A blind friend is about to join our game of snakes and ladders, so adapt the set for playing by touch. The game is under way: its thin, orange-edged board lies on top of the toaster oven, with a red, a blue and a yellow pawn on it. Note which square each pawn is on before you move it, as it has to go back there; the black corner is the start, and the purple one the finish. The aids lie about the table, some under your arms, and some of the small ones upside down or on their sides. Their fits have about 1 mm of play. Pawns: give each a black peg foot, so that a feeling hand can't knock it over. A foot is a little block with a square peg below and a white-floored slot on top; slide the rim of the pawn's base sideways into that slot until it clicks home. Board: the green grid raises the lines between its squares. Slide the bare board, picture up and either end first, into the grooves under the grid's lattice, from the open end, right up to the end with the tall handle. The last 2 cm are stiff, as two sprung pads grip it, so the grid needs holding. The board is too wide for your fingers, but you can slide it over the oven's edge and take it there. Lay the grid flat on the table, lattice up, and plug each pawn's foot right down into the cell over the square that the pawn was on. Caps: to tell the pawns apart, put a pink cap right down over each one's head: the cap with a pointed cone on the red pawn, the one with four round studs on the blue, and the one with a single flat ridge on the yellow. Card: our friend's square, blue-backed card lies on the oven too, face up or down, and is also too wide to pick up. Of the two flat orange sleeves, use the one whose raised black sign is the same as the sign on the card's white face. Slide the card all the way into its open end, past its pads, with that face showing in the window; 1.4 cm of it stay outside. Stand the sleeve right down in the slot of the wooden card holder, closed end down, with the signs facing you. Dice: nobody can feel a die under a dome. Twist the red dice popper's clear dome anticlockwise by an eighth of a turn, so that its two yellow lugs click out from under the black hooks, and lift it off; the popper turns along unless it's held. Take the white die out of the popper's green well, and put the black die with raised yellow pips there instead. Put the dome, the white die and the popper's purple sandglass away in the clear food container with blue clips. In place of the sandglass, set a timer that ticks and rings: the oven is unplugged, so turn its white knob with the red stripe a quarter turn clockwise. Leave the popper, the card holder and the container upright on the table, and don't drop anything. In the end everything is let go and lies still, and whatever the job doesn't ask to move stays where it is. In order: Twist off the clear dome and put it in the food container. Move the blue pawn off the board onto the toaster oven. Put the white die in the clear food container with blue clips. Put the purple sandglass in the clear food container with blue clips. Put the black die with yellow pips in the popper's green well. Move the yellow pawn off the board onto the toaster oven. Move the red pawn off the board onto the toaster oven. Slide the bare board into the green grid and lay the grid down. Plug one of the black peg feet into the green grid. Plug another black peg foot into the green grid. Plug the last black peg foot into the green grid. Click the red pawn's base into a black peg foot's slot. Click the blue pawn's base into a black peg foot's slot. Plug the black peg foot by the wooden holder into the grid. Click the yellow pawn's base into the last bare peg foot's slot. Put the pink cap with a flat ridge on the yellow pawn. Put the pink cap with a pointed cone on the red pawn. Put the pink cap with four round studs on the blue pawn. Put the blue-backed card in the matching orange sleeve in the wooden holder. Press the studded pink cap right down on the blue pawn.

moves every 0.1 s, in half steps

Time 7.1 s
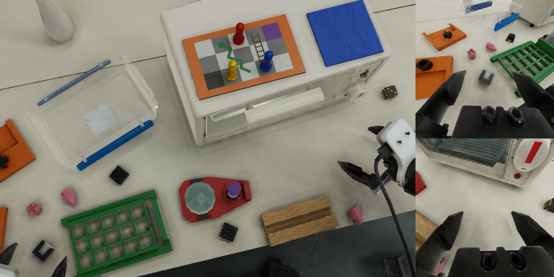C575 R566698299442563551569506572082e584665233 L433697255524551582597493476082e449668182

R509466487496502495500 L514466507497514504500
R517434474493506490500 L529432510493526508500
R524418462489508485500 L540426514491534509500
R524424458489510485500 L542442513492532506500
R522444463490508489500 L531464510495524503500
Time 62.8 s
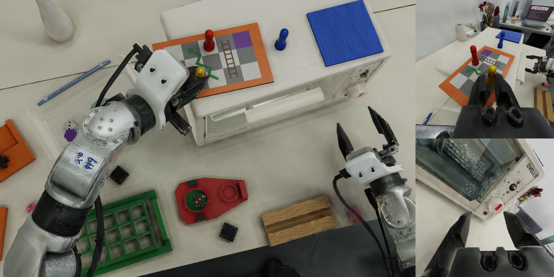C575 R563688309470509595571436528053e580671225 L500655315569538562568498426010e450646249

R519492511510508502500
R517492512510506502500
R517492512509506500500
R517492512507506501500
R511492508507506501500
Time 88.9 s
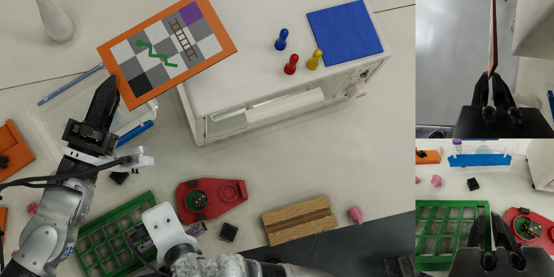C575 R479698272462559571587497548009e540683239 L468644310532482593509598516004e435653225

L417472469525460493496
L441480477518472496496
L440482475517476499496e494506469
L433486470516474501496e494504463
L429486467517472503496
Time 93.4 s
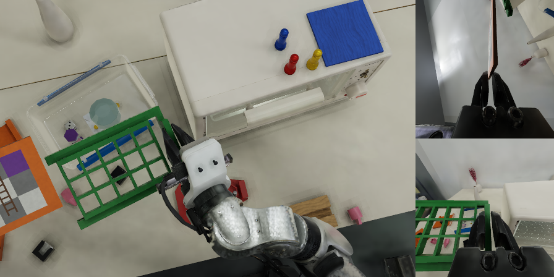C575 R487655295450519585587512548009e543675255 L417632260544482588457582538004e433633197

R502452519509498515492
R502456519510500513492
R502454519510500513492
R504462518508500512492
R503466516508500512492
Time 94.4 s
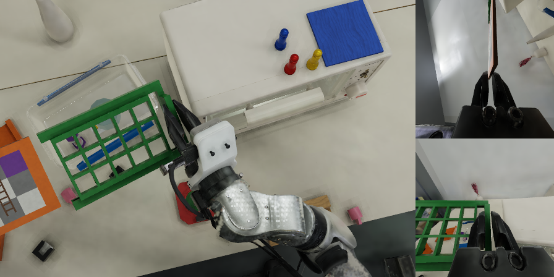C575 R489645299449506586585516550009e544672258 L417632259544482588457582538004e433634198

R501480506503500507492 L503496501
R500484504503500505492 L503496501
R499486503
R499486503
R499486503
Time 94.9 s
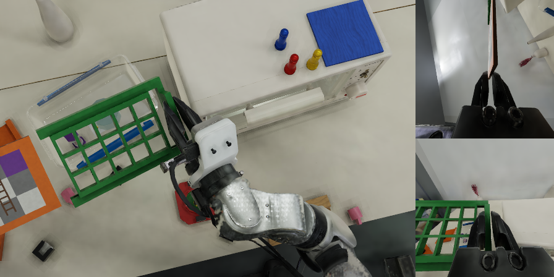C575 R489644300449505586585517550009e544672258 L417632260544482588457582539004e433634198

R499490503
R498494501
hold
hold
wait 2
L498506501503500501496
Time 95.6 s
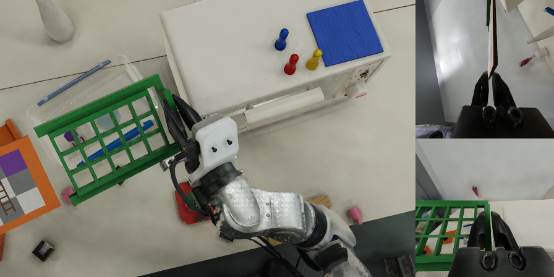C575 R489643300449504586585517550009e543672259 L417632260544482588457581539004e433634198

L498510501507500501496
L501510502506500499496
L506504504
L506500504
L504496503
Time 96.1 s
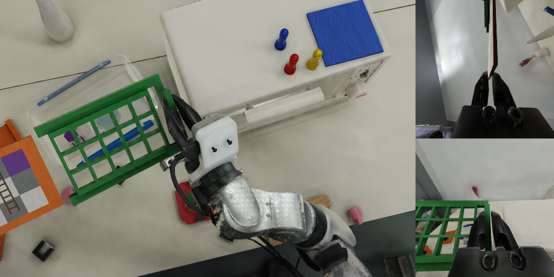C575 R489643300449504586585517550009e543672259 L417634260544480588457581540004e433636197

L501494502
L501496502
L501496502
L503496501
hold
hold
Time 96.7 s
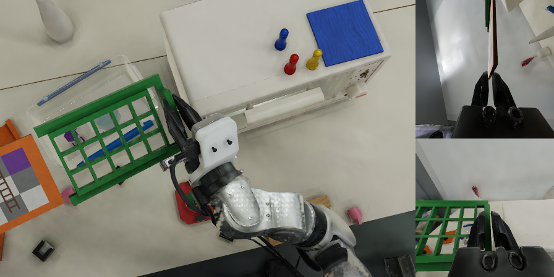C575 R489643300449504586585517550009e543672259 L418633260544479587457580541004e433636197

hold
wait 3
L501500502498502501496
L504500503
L504500505
L504500503
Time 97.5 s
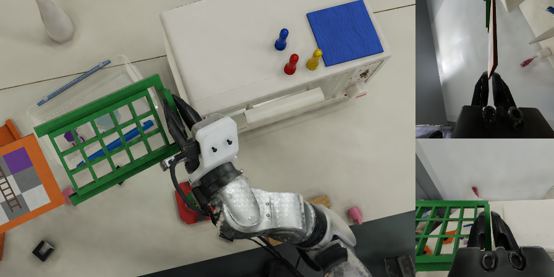C575 R489643300449504586585517550009e543672259 L418633261545480587457580541004e433635197

L504500503498500501496
L504498503
L504500503
L504500503
L505500502
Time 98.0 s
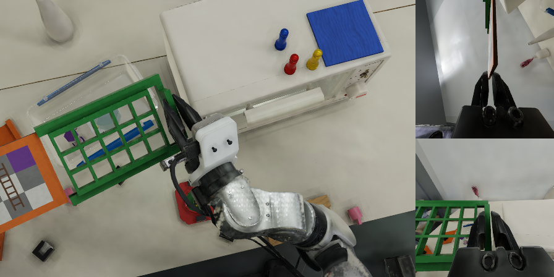C575 R489643300449504586585517550009e543672259 L419633261545481587457581540004e433636197

L505500502e497514499
L505500502e497516499
L509504505
L513508509
L516506510
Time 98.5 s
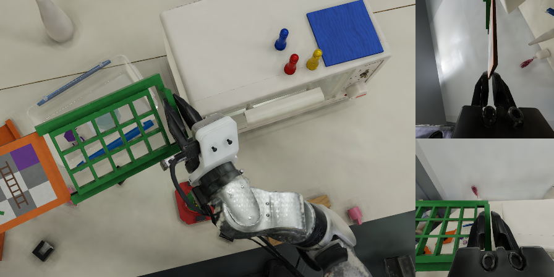C575 R489643300449504586585517549009e543671259 L420634262545481587457581540004e433638196

L519502511
L516500510
L515498508
L513498509
L513500509
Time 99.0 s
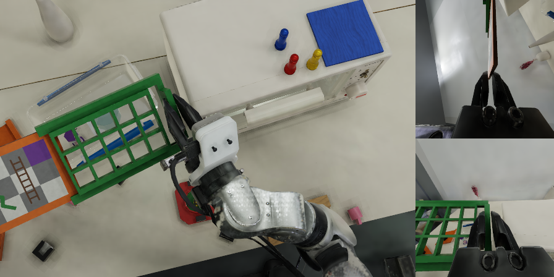C575 R489643300449504586585517549009e544671259 L423634264545481587457581540004e433640194

L513500509
L516500510
L513500509
L515500508
L515500508
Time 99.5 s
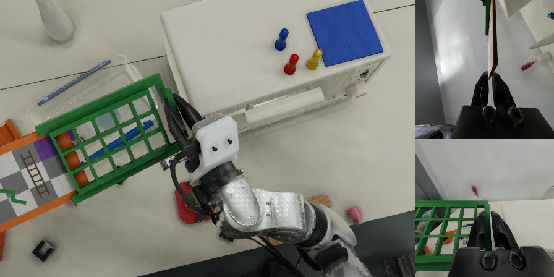C575 R489643300449504586585517549009e544671259 L426635265545481587457581540004e434642193

L513502509
L515500508
L516502510
L515502508
L516502510
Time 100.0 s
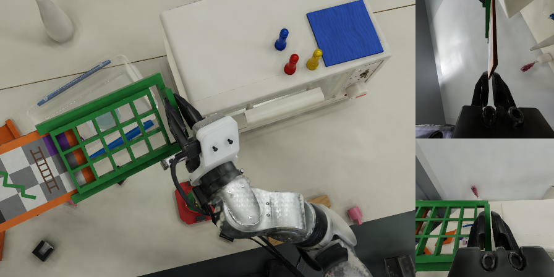C575 R489643301450504586586517549009e544671259 L428636267545480587457581540004e434643192

L516502510
L516502510
L518500509
L518502509
L518500509
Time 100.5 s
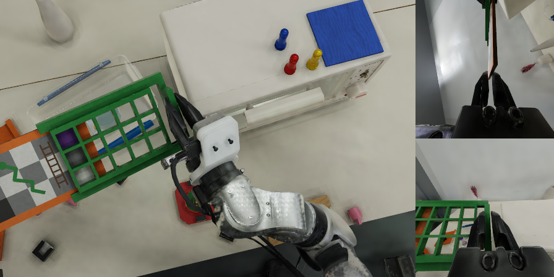C575 R489643301450504587586517548009e544671259 L431636269544480587457581540004e434644192

L518502509
L518502509
L518502509
L519502508
L520502510
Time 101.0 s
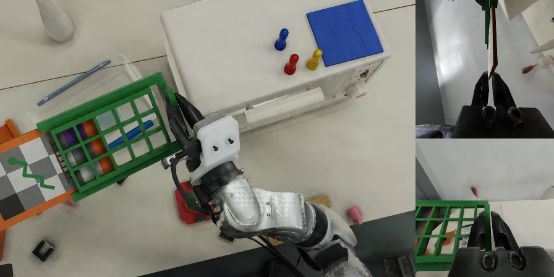C575 R489643301450504587586517548009e544671259 L434637270544480587457581540004e435646191

L518502509
L518500509
L519502508
L519502508
L520502510
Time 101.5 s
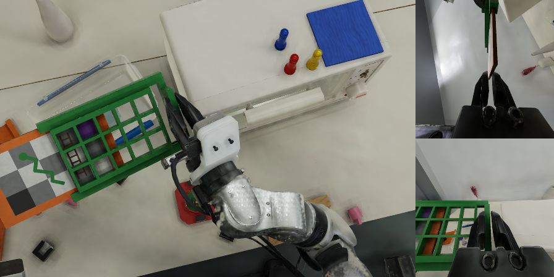C575 R489643301450504587586517549009e544671259 L436638272544480587457581540004e435647191

L519502511
L518500509
L518500509
L518500509
L518500509
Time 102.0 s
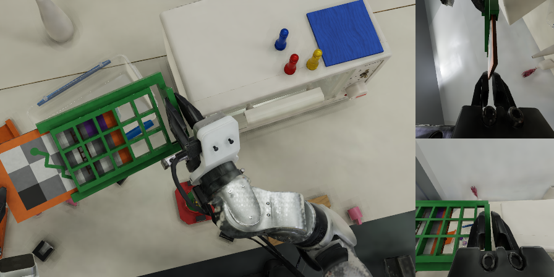C575 R489643301450504587586517549009e544671259 L439638273545481587457581540004e435647191

L516500510
L518500509
L516500510
L516500510
L516500510
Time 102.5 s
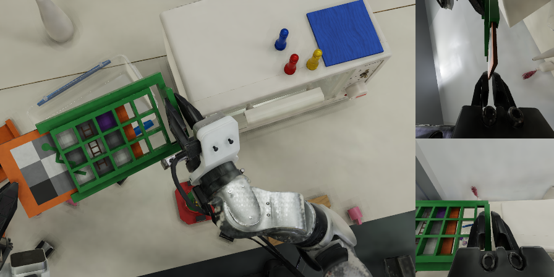C575 R489643301450504587586517549009e544671259 L442639275545481587457581540004e435648192

L513500509
L513498509
L514498511
L514498511
L514498511
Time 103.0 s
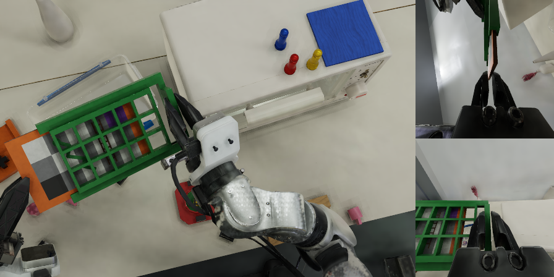C575 R489643301450504587586517549009e544671259 L445640277546481587458581540004e435649193

L514498511
L513498509
L513498509
L513498509
L511498510
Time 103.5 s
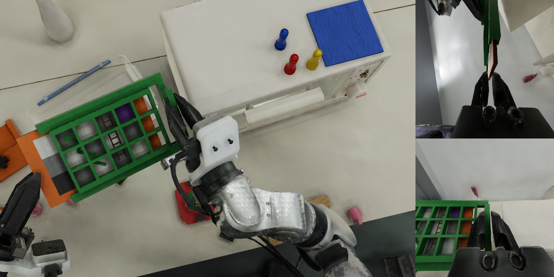C575 R489643301450504586585517549009e544671259 L448641278546481587457581540004e434649193

L511498510
L511498510
L511498510
L513498509
L516498510
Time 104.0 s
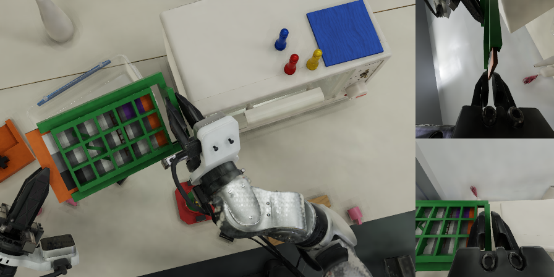C575 R490643301451504587586517548009e544671259 L451641280545481587458581540004e434650194

L513498509
L516500510
R496498497 L519500508
R496498497 L518500509
R496498497 L518500509
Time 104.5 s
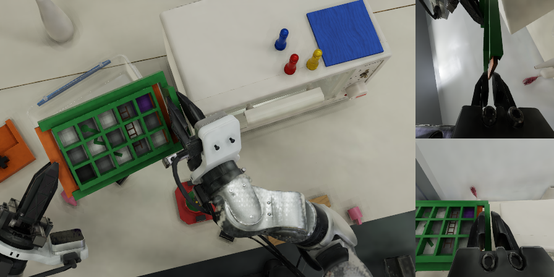C575 R490643301451504587586517548009e544671259 L453642282545480587458581540004e434651195

L518500509
L517500508
R496500497 L519500508
R494500496 L500500500500500500496
R493500494 L500500500
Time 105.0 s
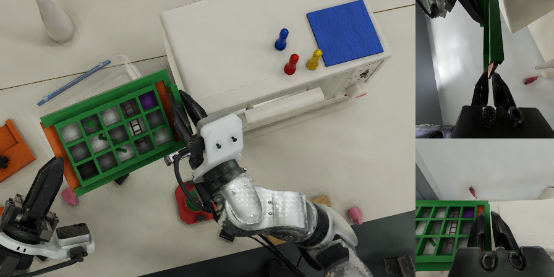C575 R491643302452504588587517547009e544671259 L454642283544479588458582540004e434651197

R490500494499494503492
R494498496
R494498496
R494498496 L501498493
R493498494 L498498487
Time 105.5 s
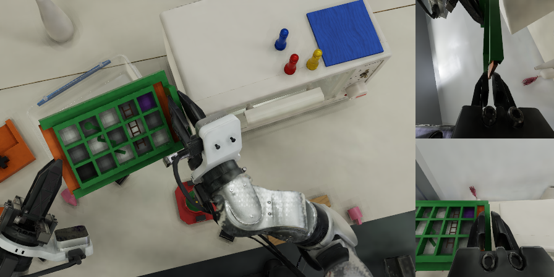C575 R490643301451504587586517548009e544671259 L454642282544479588459582540004e434651196

R496498495 L501498488501500502522
R499498498 L502496495502500504522
R506498504 L504496498502500504517
R511502508500506500492 L508496498
R511502508499506498492 L508496498
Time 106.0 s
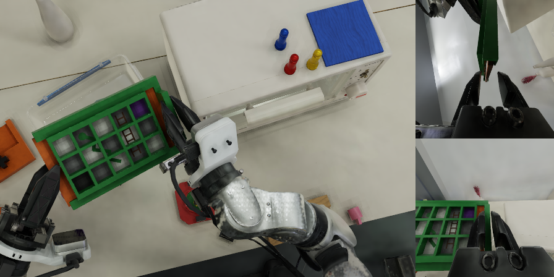C575 R488643300447504585584518552009e544672259 L453642281543480588459582539025e435652195

R508502507499506498492 L508498498
R507500506 L506498499
R504498505
R502498504
R501500502 L491502486
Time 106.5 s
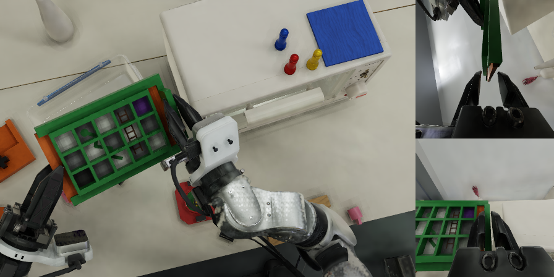C575 R489643300449504586585517550009e544671259 L454642281544480588458582540025e435652194

L485506474
R524484489499500503492 L485506467
R546470476 L486502471
R556458465500496504492 L485502474
R565478469497494504492 L490502483
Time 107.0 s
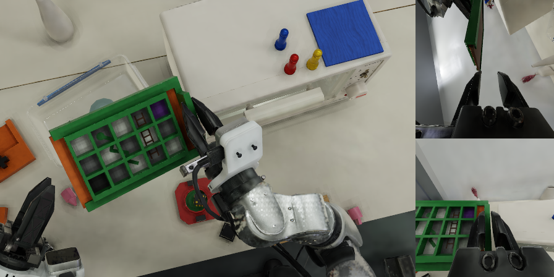C575 R496638297449504586585519550009e547671259 L451643275544480587458581540025e436652189

R572496475496494502492 L492502493
R581512479495496503492 L496502497
R578518483495496503492 L496504500
R573526486495496503492 L497502499
R573530490494498501492 L497502499
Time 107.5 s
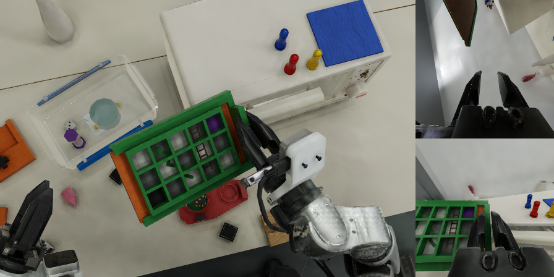C575 R514642294448508585584523550009e562673252 L451643274544480587457581540025e437652189

R546518494
R547520496497500499492
R553530495494500496492
R572546497490504494492
R546524498
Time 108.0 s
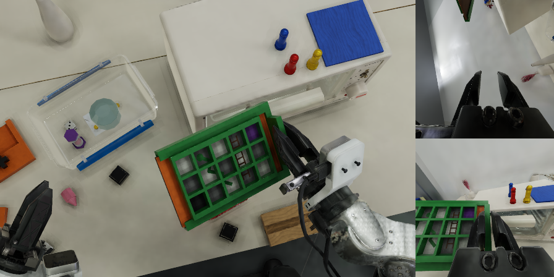C575 R526649293449513585585524547009e571675240 L451643274544480588457581540025e437652189

R547526500496502495492e532494452
R554536501492504493492e534492446
R572552503486508489492
R548528504493504494492
R548534504491506491492
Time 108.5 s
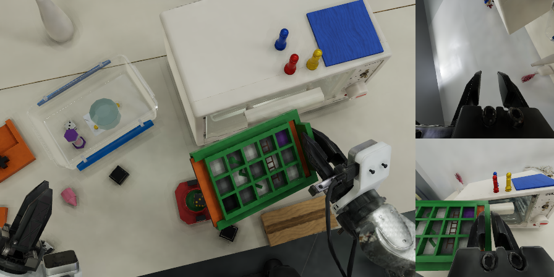C575 R536656293451520585587523544009e577674230 L451643274544480588457581540025e437652189

R555544503489506490492
R571560504482510486492
R550540503489506490492
R548540504488508488492
R553548504484508485492
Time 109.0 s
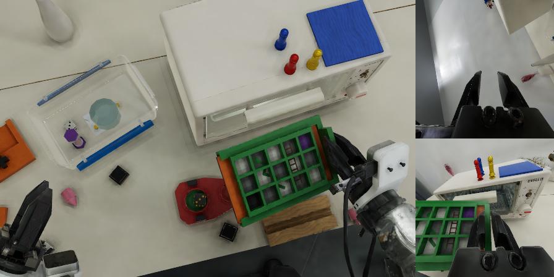C575 R546664294457530585590520538009e579673224 L451643274544480588458581540025e437652189

R569564505480512481492
R568566508479512479492
R566568509478512477492
R560564509478510477492
R551572514476510478492
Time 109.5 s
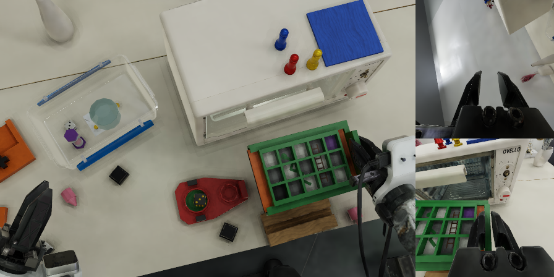C575 R559677296470548583595511528009e581671222 L451643274544480588458581540025e437652189

R542578520478510477492
R534576521479510479492
R516568524485506483492
R499558522490504489492
R492548521494502492492
